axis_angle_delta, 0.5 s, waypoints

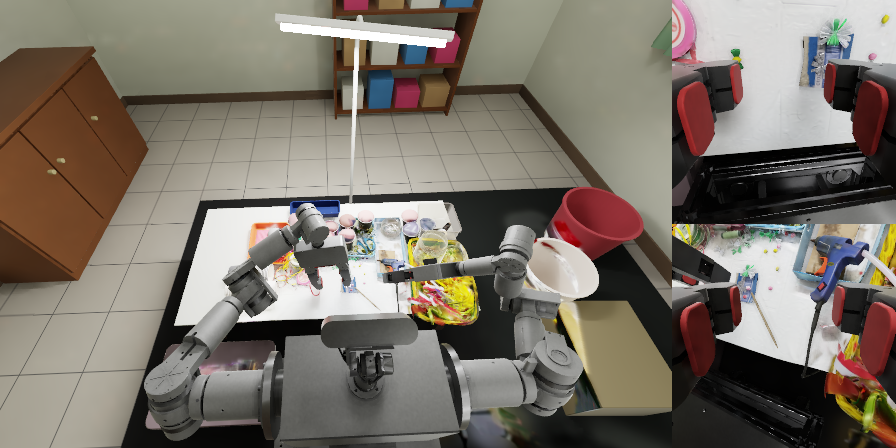R 414 -195 163, 38 43 -82, 24 -90 -36, 106. L 458 55 56, 0 -16 -99, -4 -99 16, 96. Camera -127 54 1184, 62 -2 -79, -4 -100 -1

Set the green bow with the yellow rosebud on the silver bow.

right position: 0.0 0.0 0.0; gripper: 10.6
left position: 1.5 1.6 -0.1; rotation: 0.70 -0.67 -0.26 2.8; gripper: 8.4
